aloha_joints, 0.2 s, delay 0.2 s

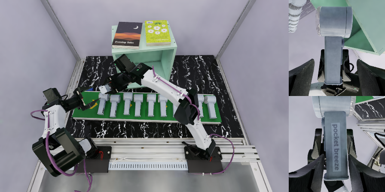R joints 52 130 131 -49 -22 107, 284 222 246, 8 72 -69, -71 -44 -55, 37. L joints 34 67 41 -36 63 -83, 274 287 217, 68 -61 -40, 71 43 56, 67. Camera -117 8 853, 51 1 -86, 1 -100 -1
[0.594, 1.166, 0.714, -0.636, 1.101, -1.452, 0.78, 0.909, 2.266, 2.290, -0.863, -0.380, 1.871, 0.43]

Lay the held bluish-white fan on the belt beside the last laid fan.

[0.589, 1.167, 0.711, -0.624, 1.116, -1.457, 0.79, 0.907, 2.266, 2.291, -0.862, -0.378, 1.875, 0.00]
